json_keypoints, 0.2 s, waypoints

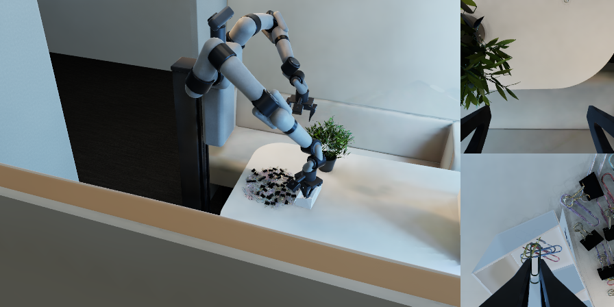R 454 -114 42, 1 -2 -100, -85 53 -2, 9. L 341 192 224, -2 2 -100, -100 -3 2, 89. Base. Camera 642 -1595 1248, -27 78 -56, 94 33 0
{"right": {"points": [452.6, -111.9, 161.7, 465.8, -121.7, 41.9, 441.3, -106.4, 41.5]}, "left": {"points": [343.7, 188.8, 343.6, 286.6, 190.2, 224.8, 395.7, 193.1, 222.5]}, "base": [0.0, 0.0, 0.000]}

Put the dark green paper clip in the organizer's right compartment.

{"right": {"points": [452.1, -112.1, 155.9, 464.2, -121.9, 36.2, 440.8, -107.3, 35.8]}, "left": {"points": [343.6, 188.8, 343.5, 286.5, 190.2, 224.7, 395.6, 193.1, 222.4]}, "base": [-0.2, -0.1, 0.000]}
